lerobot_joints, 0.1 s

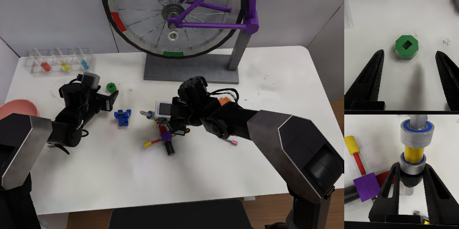R joints 37 120 -74 -2 22 -43, 359 11 81, 27 70 -66, 96 -14 24, 26. L joints -13 124 -53 -44 -5 4, 497 200 43, 82 -29 -50, -34 -94 0, 66. Camera 87 -3 696, 42 -3 -91, -7 -100 0
{"right_j1.pos": 36.5, "right_j2.pos": 120.2, "right_j3.pos": -74.0, "right_j4.pos": -1.9, "right_j5.pos": 22.0, "right_j6.pos": -42.8, "right_grip.pos": 26, "left_j1.pos": -13.2, "left_j2.pos": 124.3, "left_j3.pos": -52.7, "left_j4.pos": -44.4, "left_j5.pos": -4.7, "left_j6.pos": 4.0, "left_grip.pos": 67}

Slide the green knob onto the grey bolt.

{"right_j1.pos": 36.5, "right_j2.pos": 120.2, "right_j3.pos": -74.0, "right_j4.pos": -1.9, "right_j5.pos": 22.0, "right_j6.pos": -42.8, "right_grip.pos": 0, "left_j1.pos": -13.2, "left_j2.pos": 124.3, "left_j3.pos": -52.7, "left_j4.pos": -44.5, "left_j5.pos": -4.6, "left_j6.pos": 4.0, "left_grip.pos": 66}
